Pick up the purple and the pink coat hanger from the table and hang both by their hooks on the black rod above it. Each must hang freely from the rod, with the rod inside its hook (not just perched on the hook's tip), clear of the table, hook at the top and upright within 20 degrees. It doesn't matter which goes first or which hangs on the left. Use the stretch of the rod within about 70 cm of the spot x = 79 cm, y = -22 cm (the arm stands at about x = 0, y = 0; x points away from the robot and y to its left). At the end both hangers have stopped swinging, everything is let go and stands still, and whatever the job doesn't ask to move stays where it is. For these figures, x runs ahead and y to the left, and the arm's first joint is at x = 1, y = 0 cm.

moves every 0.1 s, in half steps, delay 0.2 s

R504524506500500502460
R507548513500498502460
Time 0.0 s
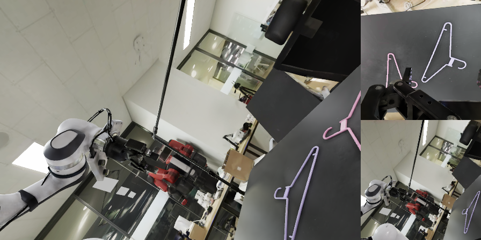C489 R508479394516599499464507593085e394425333

R511574521500498504460
R512592527500498504460
R510596529502498504468
R510598531502498504477
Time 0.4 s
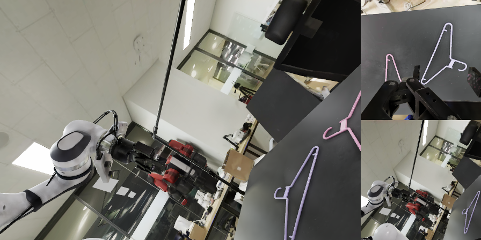C489 R509485395515599499464507593059e395424334

R508596533502500504486
R508596533502500506495
R504568526
R506570527
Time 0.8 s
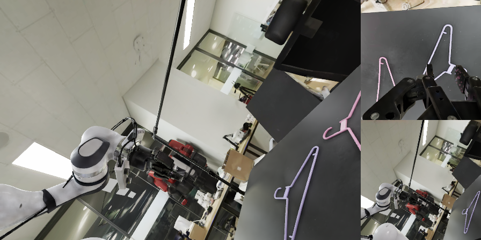C489 R511499398514599498461507592032e400420336

R508572529504502504500
R508586533
R504566524
R504570526502500506500
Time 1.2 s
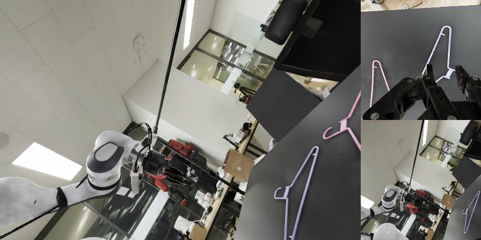C489 R513510401512599499460506592032e406415339

R506574529502500506500
R508586533502500506500
R504568526
R504574526502502506500
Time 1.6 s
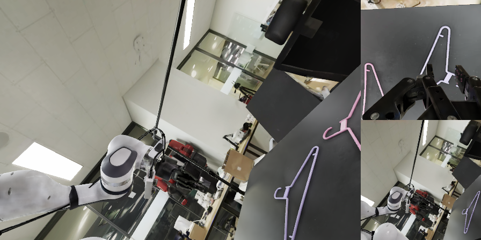C489 R514521404511599499459505591032e414410344

R508576529502502506500
R510588531504502504500
R506568525
R506574523502502506500
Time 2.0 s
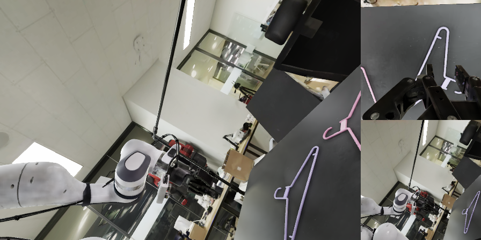C489 R515532407509600499458504591032e425406350

R510578523500502506500
R514586527
R515566521
R518572521500502506500
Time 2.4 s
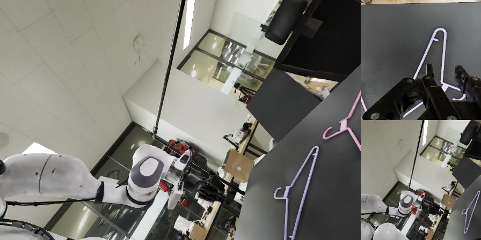C489 R515543410507600500457503590032e437404357

R524576524
R526586528500500504500
R520570522
R520576526
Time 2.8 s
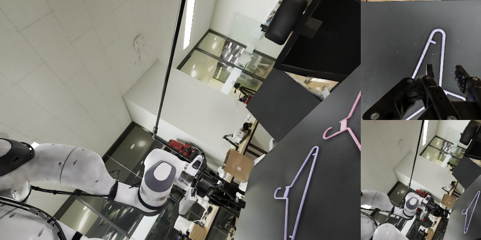C489 R516553413506600501457502590032e451404364

R522580528500502506500
R524590530
R522570522
R522574522500502506500
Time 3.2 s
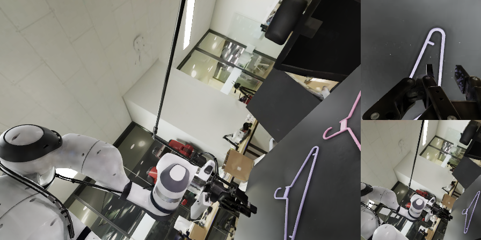C489 R518564416504600500456502590032e466407370

R520570524
R518568525500500504500
R516564523
R515552517
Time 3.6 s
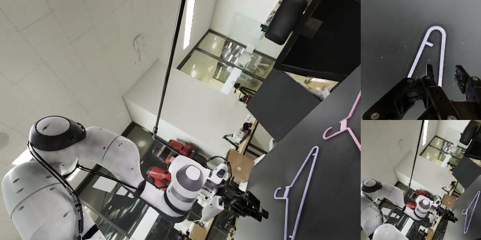C489 R520574418501600501456500590032e478413376

R515544515
R515534511
R513528511
R513524509498500500500
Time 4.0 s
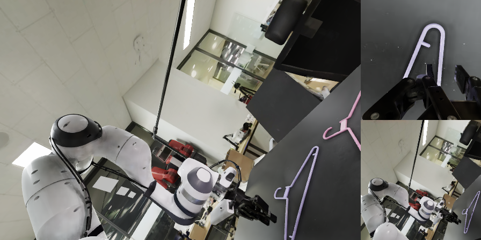C489 R520581420500600501455499589032e485418380

R511524509
R512522507
R512522507
R510518505
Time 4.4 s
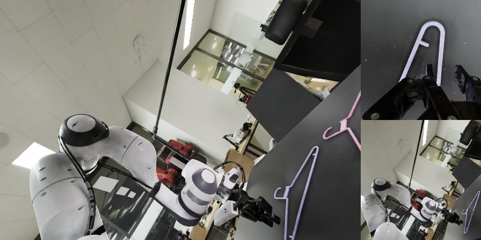C489 R521584421499600501455499589032e488421383

R510512505
R508506503
R508502501
R508502501
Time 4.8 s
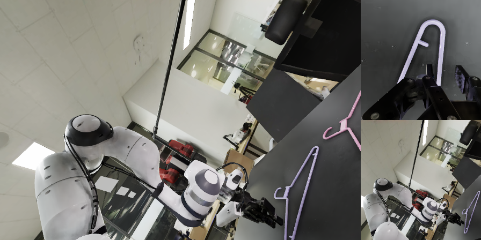C489 R521587422499600500455499589032e490423385

R508502501
R506502500
R504502500
hold
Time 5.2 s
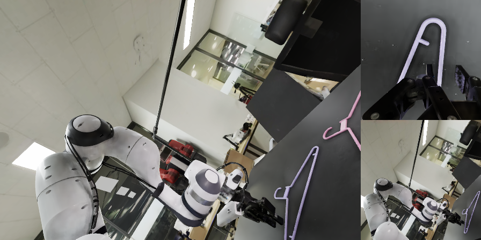C489 R522587422499600500455500589032e490423385

hold
hold
hold
R500504502
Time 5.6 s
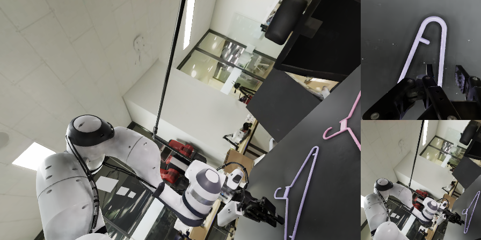C489 R522587422500600500455500589032e490423385

R502510502
R504516504
R504520504
R504518504
R504518506
R504516506
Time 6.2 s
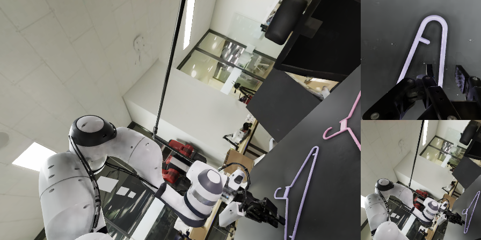C489 R523589422500600500455500589032e491425386

R504516504
R502514502
R502514502
R502512502
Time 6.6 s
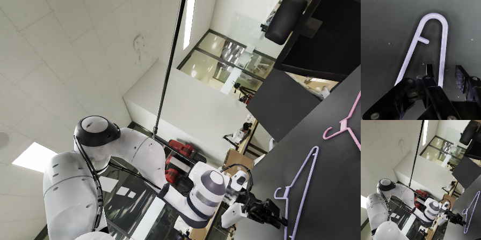C489 R523591423500600500455500589032e492427388

R502510502
R500510502
R500508500
R500508500
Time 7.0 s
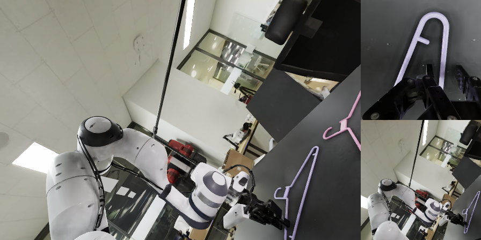C489 R523593423500600500455500589032e493428389

R500508500
R500510500
R500510500
R500514500
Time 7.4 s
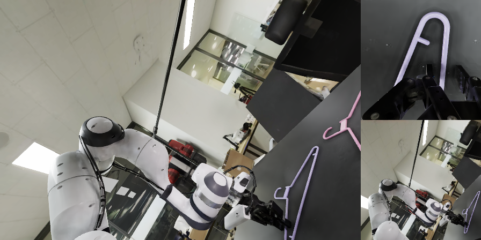C489 R523594423500600500455500589032e494429390

R500516500
R498518500
R500500500
hold
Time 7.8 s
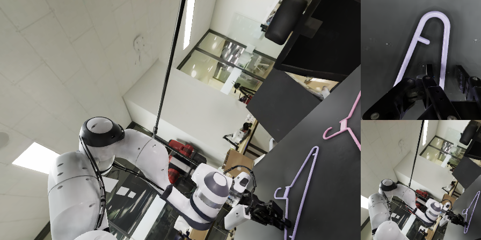C489 R523594423500600500455500589032e493429390

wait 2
R500500500500500500468
R500500500500500500468
R500500498500500500471
R498502496500500500480
R496502496500500502489
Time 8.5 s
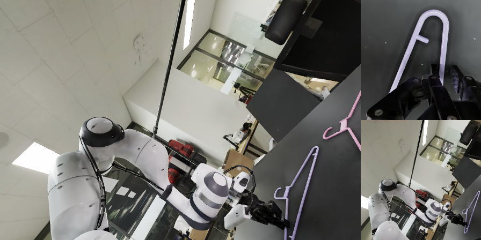C489 R524594424500600500455500589015e493429390

R496502498500500502494
R496502498500500502494
R496502498500500502494
R496502498
R496502498
R496502498
R496502498
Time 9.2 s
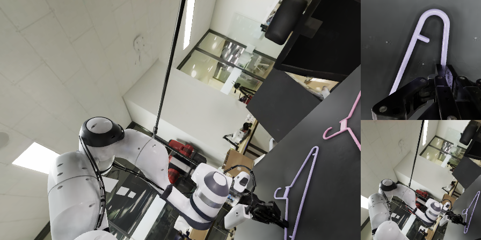C489 R524593423500600500455500589006e493429390

R496502498
R496502498
R496502498
R496502498
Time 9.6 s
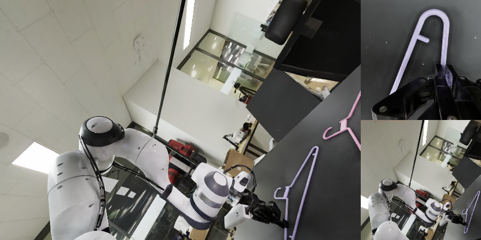C489 R524593423500600501456499590006e494429389

R496502498
R496502498
R496502498
R496502498
R496474498
R496448498
R502402496500502502494
R512358495500504502494
R531326490505514510494
R529356484505512508494
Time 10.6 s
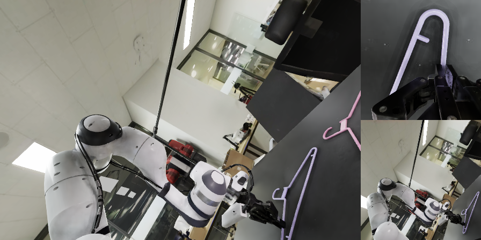C489 R523590424497600500456499590006e493426385

R538356477507520515494
R538364479515524519494
R543354489524528524494
R552348504535526521494
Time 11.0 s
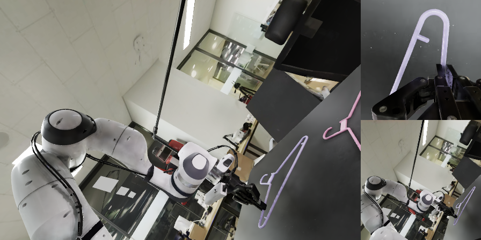C489 R527571424489599504464492593006e484415372

R555348512541522517494
R549358520545518511494
R544368525548516507494
R542376527550516502494
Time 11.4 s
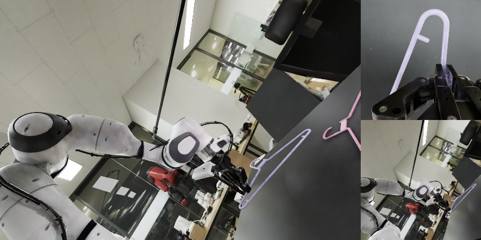C489 R533552423477595522480473594006e475409365

R542380527552516496494
R542382525553516490494
R545382521553516486494
R545384517551516482494
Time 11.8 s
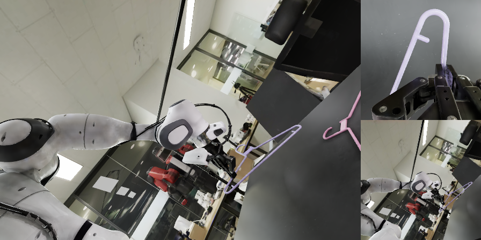C489 R538537427475584547489449585006e468407364

R547384515550516478494
R545388511550516476494
R541390509548516473494
R540394505546516471494
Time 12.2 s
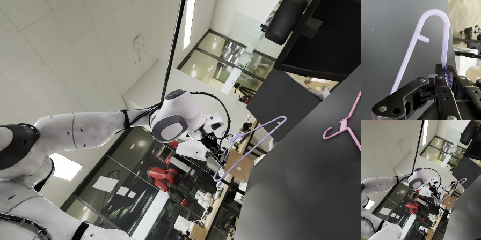C489 R545522432484569570491428569006e462405363

R538398503546516469494
R536398503544518469494
R536400501545518467494
R536402501545520467494
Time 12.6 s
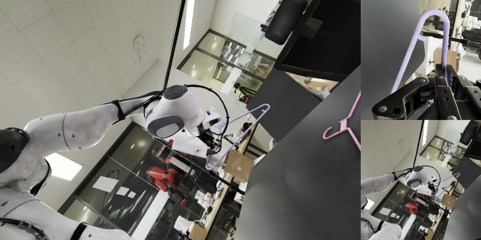C489 R551509435495551586486414550006e459405362

R536402499545520467494
R536404499543520467494
R534406498542520469494
R530418496536518473494
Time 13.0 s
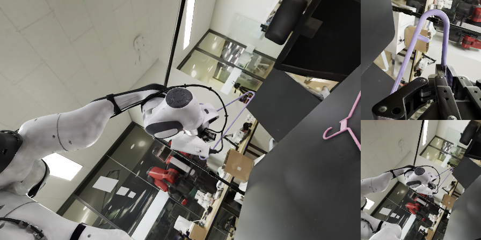C489 R556496437508528596476407529006e457404361

R524430496530516476494
R517454493517512483494
R511472491509510491494
R507484490504508494494
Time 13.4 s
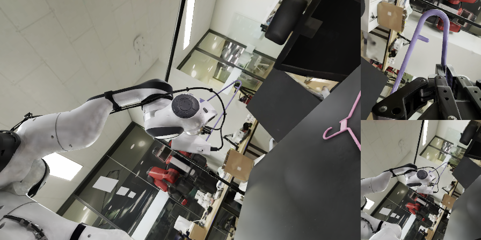C489 R560485438516509598466407514006e457404361

R505486490502508496494
R503488490502506496494
R503490490502506496494
R501490492
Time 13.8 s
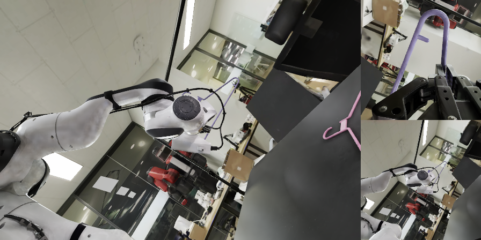C489 R561484438518506598464407512006e457404361

R498492496
R496494500
R496496502
hold
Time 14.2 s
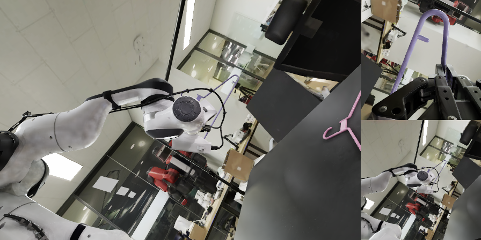C489 R562483437520504598463408512006e456404361

hold
hold
R502504500
R504504500
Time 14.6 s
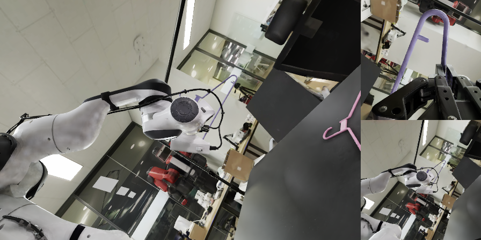C489 R561482437520505598463408512006e455404361

R504502500
R504502500
R504502500
R504502500
R504502500
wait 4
R504480506498500502494
R505458510496498502494
R507422517494496504494
R504392522490494503494
R502374524486492503494
R498366526484492503494
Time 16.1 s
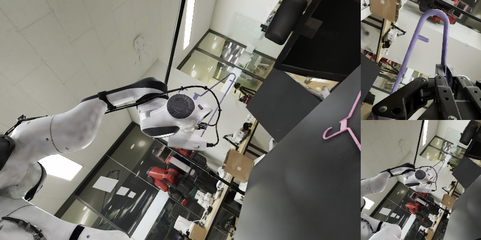C489 R563477438520505598464408512006e452404361

R498366524482492503494
R498370524482492503494
R500378522484494503494
R504384522484494503494
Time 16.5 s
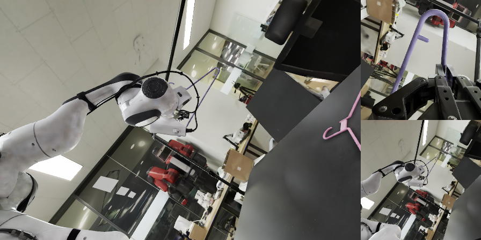C489 R564456442517510598464408515006e443404362

R505408518486494503494
R505426514486494503494
R505462508490496503494
R506488504492498503494
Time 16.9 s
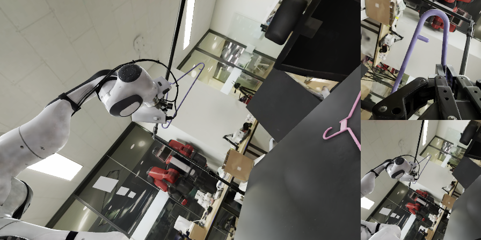C489 R564438445515515598463409519006e438404363

R504506502492498503494
R502512500492498503494
R502512500492498503494
R502510500494498504494
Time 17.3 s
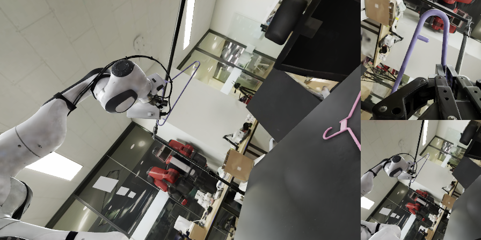C489 R565433446514516598464409520006e438404363

R504508502
R504506502
R504504500
R504502498
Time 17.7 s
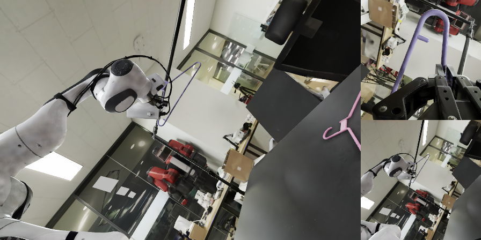C489 R564434446513519597465409522006e438404363

hold
hold
hold
hold
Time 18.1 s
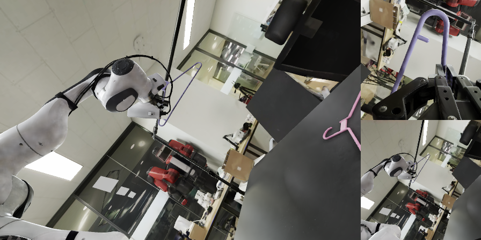C489 R565434446513519597465409523006e439404363

hold
hold
hold
hold
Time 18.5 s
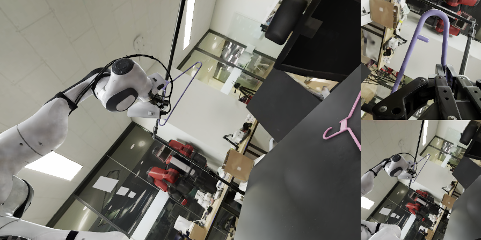C489 R565434446513519597465409523006e439404363

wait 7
R486496523504494498494
R475494546506488498494
R467492570510482499494
R464490586514478499494
R467488594516476499494
R471490596518476499494
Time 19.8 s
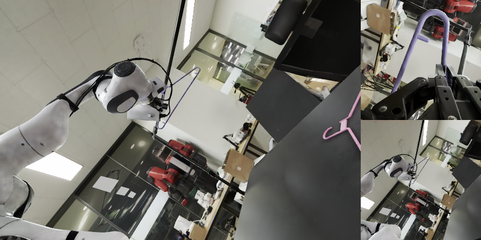C489 R561434452507519598464409520006e440404364

R473488596520476499494
R473488598520476497494
R473488598522476498494
R475488600522476498494
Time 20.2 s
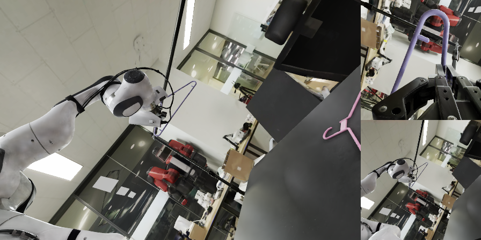C489 R554433465495513599464407511006e444404364

R477488597520476497494
R491488590520476499494
R506488581518476499494
R532490562516478499494
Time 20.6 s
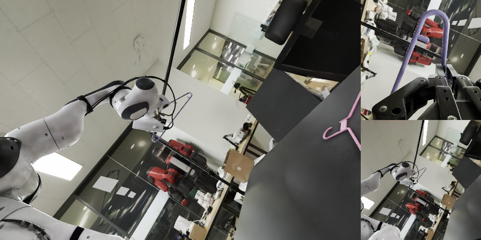C489 R548432478482507598463407500006e452404365

R549496548514478499494
R562502533510480497494
R566506525506482496494
R569508521506484496494
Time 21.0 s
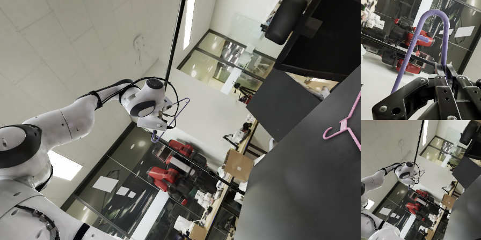C489 R549430485472501596465407491006e464406365

R567506519504484498494
R565506517502484500494
R565508517502484502494
R559518518502486502494
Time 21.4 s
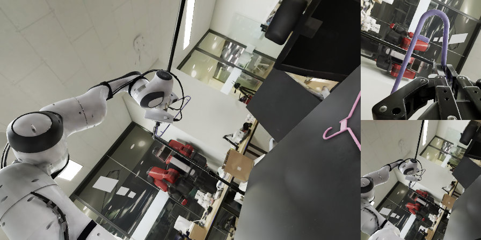C489 R558430486466500594464408487006e477410366

R553528520502486502494
R537530521500490502494
R522536522500492502494
R510536523
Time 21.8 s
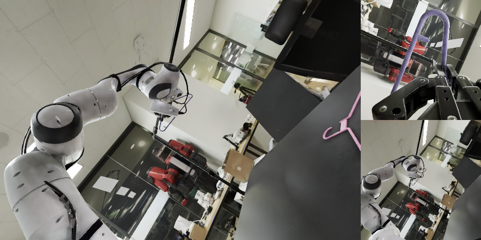C489 R566430485461499592465408484006e487415366

R503538520
R501532520
R501532518
R501534516
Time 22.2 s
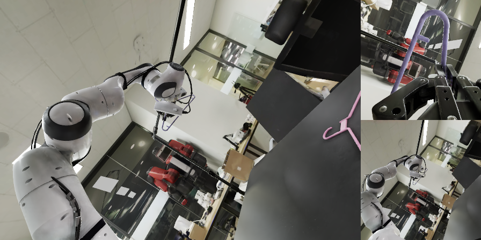C489 R568433486459499591466407484006e491418367

R501538516
R499542516
R499540516
R497534516
